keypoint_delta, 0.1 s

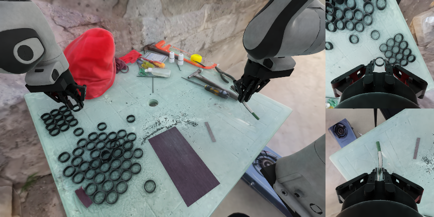R 314 393 429, 1 100 -7, -98 0 -19, 16. L -331 408 402, -1 100 0, -99 -1 -11, 29. Camera 464, 0 73 69, 100 0 0

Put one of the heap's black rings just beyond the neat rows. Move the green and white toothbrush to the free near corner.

R513499508485500496516500502 L469501512528501503471500496
